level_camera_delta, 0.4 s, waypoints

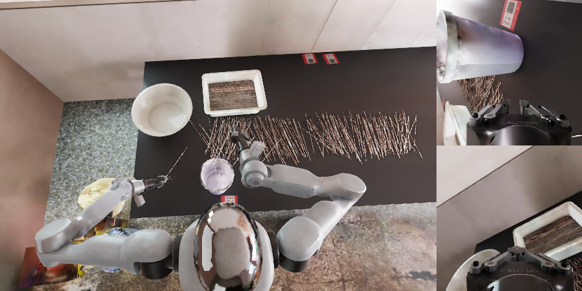R 67 934 470, -21 40 89, 87 49 -1, 1. L -261 1232 286, 72 60 35, -54 80 -27, 19. Camera 1389, -1 93 37, 100 1 0

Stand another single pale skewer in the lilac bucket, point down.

R453531440538480478499 L465549507516531540501
